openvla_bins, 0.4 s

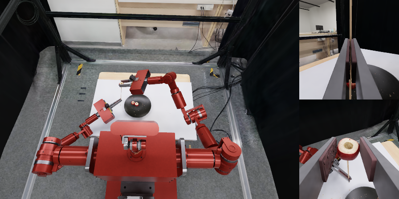R -171 -99 1118, -89 4 45, 26 -77 58, 30. L -208 7 1262, 82 -56 13, 56 73 -40, 1. Camera 1257, 2 -49 -87

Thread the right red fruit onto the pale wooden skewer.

120 156 168 128 128 128 72 128 128 128 128 128 128 0
